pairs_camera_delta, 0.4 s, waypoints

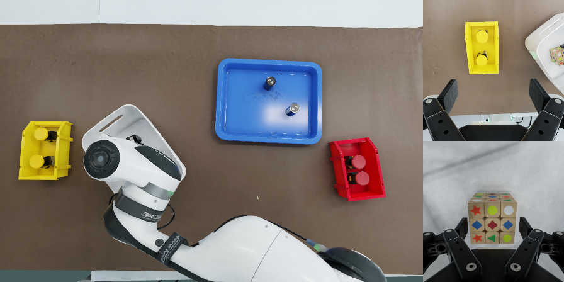R -191 62 819, 1 10 99, -36 -93 10, 76. L -475 -26 530, 4 11 99, 100 2 -4, 88. Camera 868, 0 -11 -99

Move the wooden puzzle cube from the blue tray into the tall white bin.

R: position x=+7 y=-6 z=-180 rotation rx=-0.6 ry=-0.3 rz=+0.1 grip=+1
